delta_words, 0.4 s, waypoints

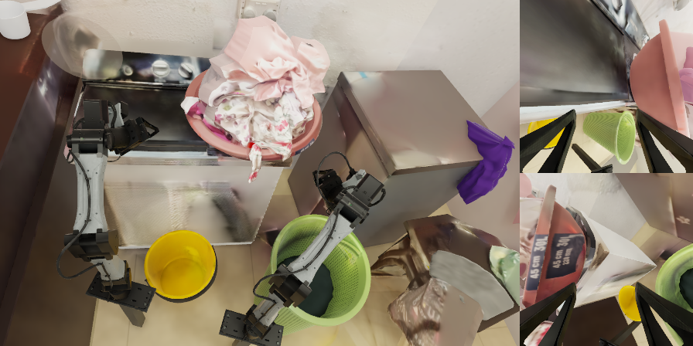R 340 806 568, -24 54 81, 59 74 -32, 79. L -211 794 669, 52 56 64, 70 -71 5, 79. Camera 1707, 14 80 58, 98 -18 0

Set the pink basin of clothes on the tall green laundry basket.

R right 14 up 62 away 76 tipaway 16 cw 6 tipleft 26 close 1 L right 25 up 57 away 76 tipaway 4 ccw 8 tipright 33 close 1
